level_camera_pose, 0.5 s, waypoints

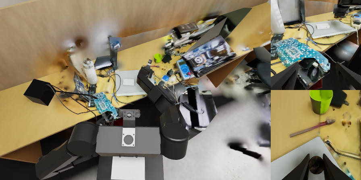R 130 1142 793, 30 69 66, 91 1 -42, 24. L -168 1105 361, 25 26 93, 97 0 -26, 67. Camera 1205, 2 88 47, 100 -2 0
R533785448530569566591501458024 L458776340525526593597500474067

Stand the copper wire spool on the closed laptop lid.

R534793448531570565590500457013 L458776340525526593597500474068
